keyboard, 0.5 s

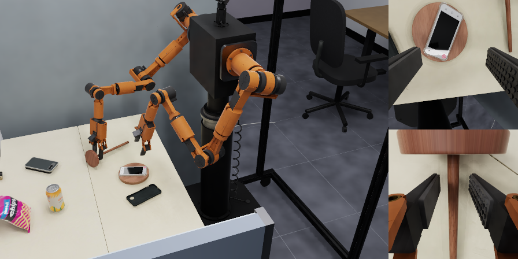R -475 1279 1642, -12 98 -14, -79 0 62, 33. L -249 1151 1535, -29 93 23, -40 -34 85, 70. Base. Camera 1319, 0 56 83, 100 0 0

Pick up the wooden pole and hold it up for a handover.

R> f2 x33 L> z2
